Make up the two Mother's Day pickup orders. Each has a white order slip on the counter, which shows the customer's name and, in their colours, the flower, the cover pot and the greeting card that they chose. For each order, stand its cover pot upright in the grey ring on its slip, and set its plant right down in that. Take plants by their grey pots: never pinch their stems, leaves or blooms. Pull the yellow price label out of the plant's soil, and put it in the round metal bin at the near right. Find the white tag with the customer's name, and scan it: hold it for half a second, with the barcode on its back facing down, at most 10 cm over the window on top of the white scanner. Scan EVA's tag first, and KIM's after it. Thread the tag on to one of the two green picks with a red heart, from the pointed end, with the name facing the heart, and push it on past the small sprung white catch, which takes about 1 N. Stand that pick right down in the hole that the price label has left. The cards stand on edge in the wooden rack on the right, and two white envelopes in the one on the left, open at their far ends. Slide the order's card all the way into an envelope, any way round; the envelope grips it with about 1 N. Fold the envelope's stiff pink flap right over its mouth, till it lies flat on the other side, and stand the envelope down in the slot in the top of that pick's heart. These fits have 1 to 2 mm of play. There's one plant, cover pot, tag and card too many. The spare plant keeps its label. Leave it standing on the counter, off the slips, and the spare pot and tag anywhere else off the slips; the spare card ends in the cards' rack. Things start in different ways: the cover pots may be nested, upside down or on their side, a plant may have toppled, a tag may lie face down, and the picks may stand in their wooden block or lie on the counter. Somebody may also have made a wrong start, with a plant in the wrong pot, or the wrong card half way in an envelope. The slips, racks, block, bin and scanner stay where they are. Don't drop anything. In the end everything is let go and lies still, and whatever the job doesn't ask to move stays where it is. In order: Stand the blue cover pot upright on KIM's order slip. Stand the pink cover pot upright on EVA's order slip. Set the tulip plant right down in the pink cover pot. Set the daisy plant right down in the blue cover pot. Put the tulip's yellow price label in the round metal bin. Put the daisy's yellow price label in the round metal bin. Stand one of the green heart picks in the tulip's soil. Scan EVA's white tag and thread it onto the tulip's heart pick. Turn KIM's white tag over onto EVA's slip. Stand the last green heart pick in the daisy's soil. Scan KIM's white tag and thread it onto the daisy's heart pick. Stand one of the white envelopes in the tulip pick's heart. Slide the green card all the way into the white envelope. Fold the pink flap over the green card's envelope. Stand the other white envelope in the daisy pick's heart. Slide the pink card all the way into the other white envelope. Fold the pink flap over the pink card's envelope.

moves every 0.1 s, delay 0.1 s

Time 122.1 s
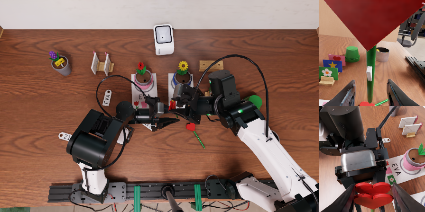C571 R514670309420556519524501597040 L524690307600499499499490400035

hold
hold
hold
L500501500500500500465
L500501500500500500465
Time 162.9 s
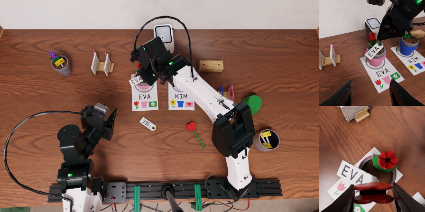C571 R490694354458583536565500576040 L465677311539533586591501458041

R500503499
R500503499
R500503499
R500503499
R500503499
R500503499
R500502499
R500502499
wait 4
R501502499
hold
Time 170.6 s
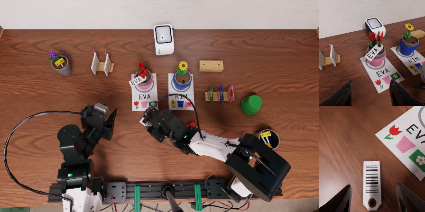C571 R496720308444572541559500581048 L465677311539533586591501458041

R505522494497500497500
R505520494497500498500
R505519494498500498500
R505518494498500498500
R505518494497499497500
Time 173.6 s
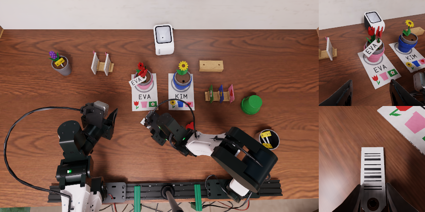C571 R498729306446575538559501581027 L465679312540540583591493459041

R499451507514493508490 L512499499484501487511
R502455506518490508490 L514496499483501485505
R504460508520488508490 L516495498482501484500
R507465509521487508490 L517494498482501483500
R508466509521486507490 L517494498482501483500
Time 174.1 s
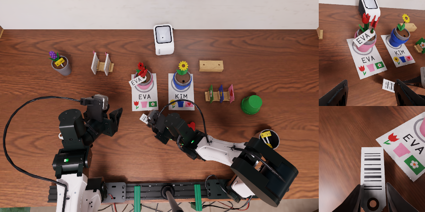C571 R498716307437563545552492585027 L468680312546552572589471465051

R508465508522485507490 L518494497482501483500
R507463507522484507490 L519494497482501482500
R508463506523483507490 L520493497482501482500
R508462505523483507490 L520493496482501482500
R508462503523483507490 L520493496481502482500
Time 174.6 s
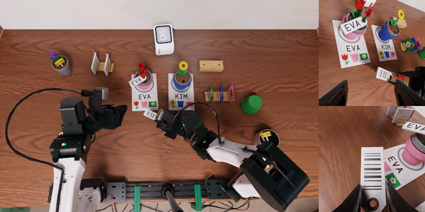C571 R503706311425546547541475588027 L473680313555559559582447478051

R508461502523482507490 L520493496481502482500
R508466501522482506490 L521492496481502482500
R508472501521482506490 L521492495481501482500
R505473500519484505490 L519492495484501484500
R503475501517486504490 L516493495487501486500
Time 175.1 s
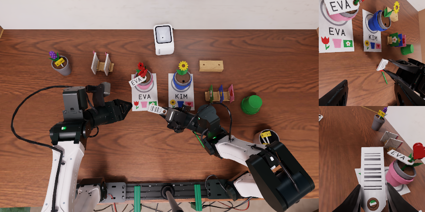C571 R507697314415530543530459586027 L478679313565561546571430493051

R502475502515488504490 L515493495488502487500
R502472506516489505490 L514494495489502488500
R504468508519488506490 L516493495486502486500
R506465509521486507490 L518493494483502484500
R507464507523485507490 L520492495481502483500
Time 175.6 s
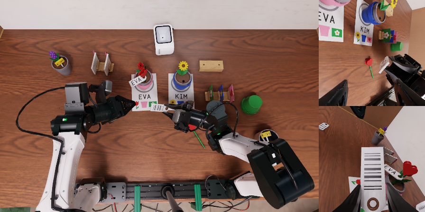C571 R509689314408517535521445581027 L482678313573558536560420508051

R507466504523484507490 L520491495480502482500
R507473499520483506490 L520490495480502482500
R507480496517483505490 L519490495479501481500
R504486496511488503490 L519490494479501481500
R502489498506492502490 L518490494479501481500
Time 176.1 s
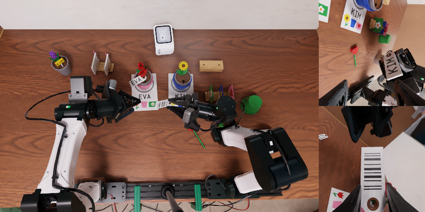C571 R512681315402501521514428569027 L487678313583551523544415529051

R502489502505496501490 L518489495479501480500
R503490505504498501490 L517488495479502480500
R503490507504499501490 L517491492478502480500
R503490508504500501490 L516493490478501481500
R502493506503500501490 L513494489483501485500
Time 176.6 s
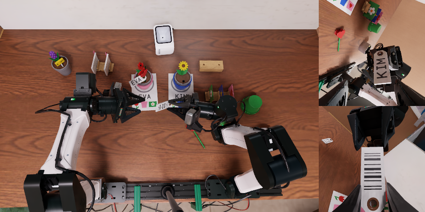C571 R512680314401500516510427567027 L492677313591538513527418550051

R501496503 L510494490485501487500
R501498502 L508494492488501489500
R500498501 L507493494490502490500
L507493494490502490500
L507492495490502490500
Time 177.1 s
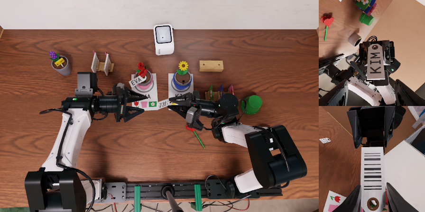C571 R512678315401499515511425566027 L494674313595529511518421559051

L506492495492502491500
L505495494493502493500
L504497494494502494500
L504499493495502495500
L504500493496502496500
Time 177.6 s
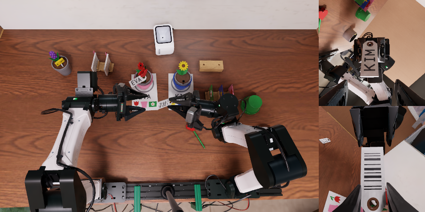C571 R512678315401499515511426566027 L495672314596525510513423563051

L504500493496502496500
L503501494497502497500
L502501496498501498500
L501501497
L500501498
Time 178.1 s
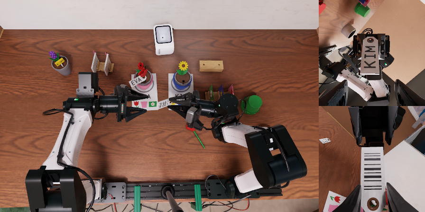C571 R512678315401499515511425566027 L496671312597522508512425565051

hold
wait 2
L509502500
L516503500
L518503497496499501500
L514502498493497502500
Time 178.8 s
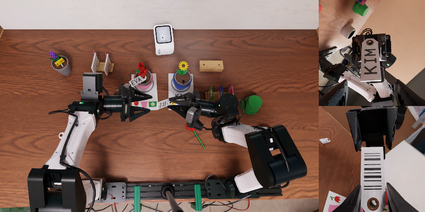C571 R512678315401499515511425566027 L499673312598520506512421560051

L511503500494496502500
L508503502495496502500
L507503502495496502500
L507502503497496503500
L507502502498496503500
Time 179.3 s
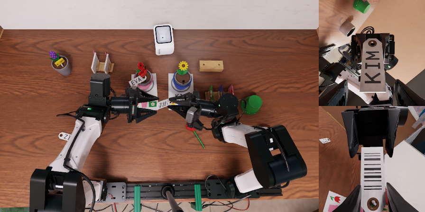C571 R512678315401499515511425566027 L504673312598520505512424563051

L506502503499496503500
L503501503500496502500
L500500504500496502500
L499500504500496502500
L499499504501497502500
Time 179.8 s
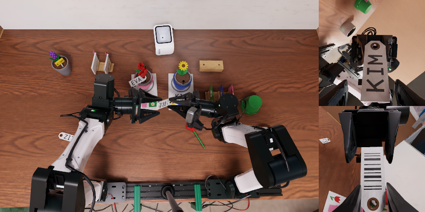C571 R512678315401499515511425566027 L507674311598520505512426566051

L499498503502497502500
L499498503502497502500
L499498503502498502500
L500499502
hold
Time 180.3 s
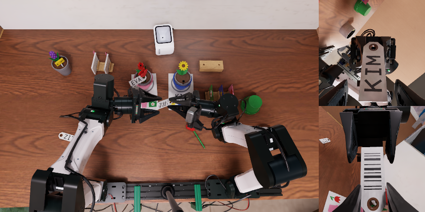C571 R512678315401499515511425566027 L506674312597522507512426566051

hold
L500498501
L500498500
L500497501
L500497501
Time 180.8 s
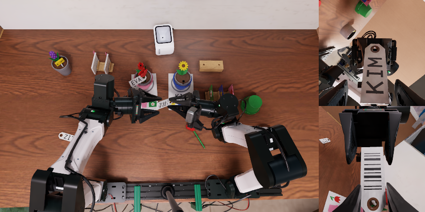C571 R512678315401499515511425566027 L506675312597523508512426567051

L500497501
L500497501
L500497501
hold
hold
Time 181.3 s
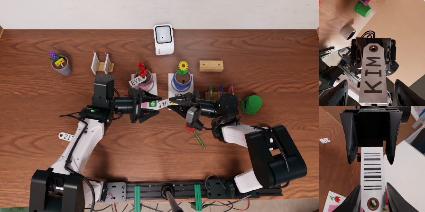C571 R512678315401499515511425566027 L507674312597523508512425565051

hold
hold
L500500500500500499460
L500500500500500499460
L500500499500500500470
L500500499500500500474
